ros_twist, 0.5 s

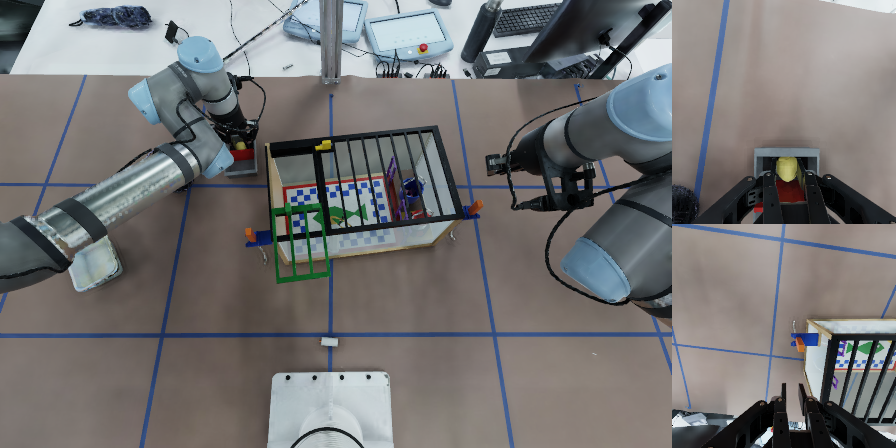R 504 -342 253, 30 4 -95, -12 99 0, 22. L 722 250 23, 0 0 -100, 13 -99 0, 33. Camera 186 -8 796, 35 -2 -94, -1 -100 1

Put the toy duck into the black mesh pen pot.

right_twist: {linear: {x: 0.000, y: 0.000, z: 0.000}, angular: {x: 0.00, y: 0.00, z: 0.00}}
right_gripper: {position: 0.022}
left_twist: {linear: {x: 0.000, y: 0.002, z: 0.090}, angular: {x: 0.00, y: 0.00, z: 0.00}}
left_gripper: {position: 0.000}
